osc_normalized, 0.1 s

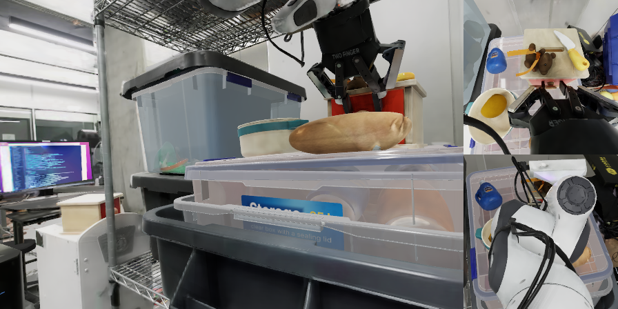R 745 -122 330, 61 -1 -79, -3 -100 -1, 39. Camera 273 -235 269, 75 66 -2, 66 -75 -5

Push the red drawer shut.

[-0.019, 0.002, 0.004, 0.000, 0.000, 0.000, 0.09]
